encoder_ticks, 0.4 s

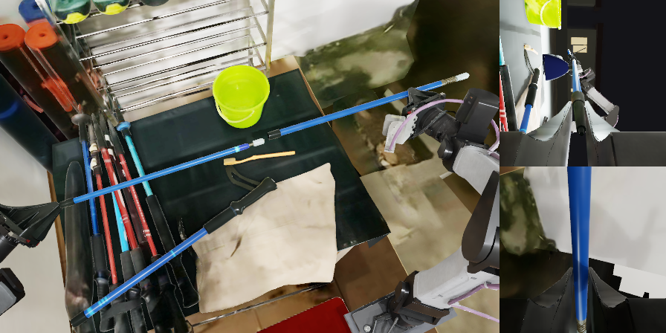R joints -41 98 52 16 -44 -107, 413 -541 138, 92 12 -36, 37 -4 93, 14. L joints 19 129 65 78 78 -107, 454 285 153, 52 -85 5, 3 8 100, 12. Camera 68 17 886, 39 -16 -91, -39 -92 0
1586,3159,2637,2225,1550,831,14,2264,3518,2789,2937,2930,826,12

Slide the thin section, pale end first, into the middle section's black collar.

1587,3146,2632,2230,1550,834,0,2264,3518,2789,2937,2930,826,0
